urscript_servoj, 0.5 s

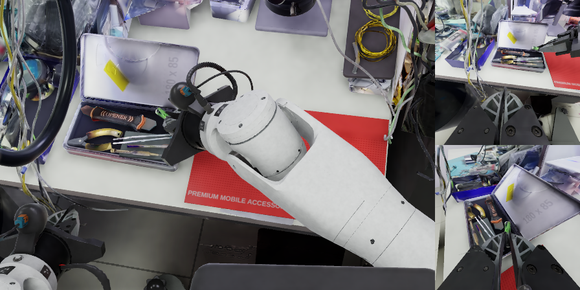R joints -60 -86 35 -80 23 45 4, 464 205 48, 44 63 -64, 82 -58 0, 9. L joints 136 -89 -119 -135 -7 41 -25, 295 327 75, 77 1 -64, 2 -100 0, 0. Camera 26 12 856, 43 12 -89, 7 -99 -10
servoj([-1.0441, -1.4981, 0.6104, -1.3986, 0.4005, 0.7810, 0.0689]) # right
rq_move(228) # right
servoj([2.3747, -1.5479, -2.0855, -2.3616, -0.1152, 0.7144, -0.4315]) # left
rq_move(255) # left

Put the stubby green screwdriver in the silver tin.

servoj([-1.0563, -1.5036, 0.5927, -1.3327, 0.3837, 0.7117, 0.0775]) # right
rq_move(255) # right
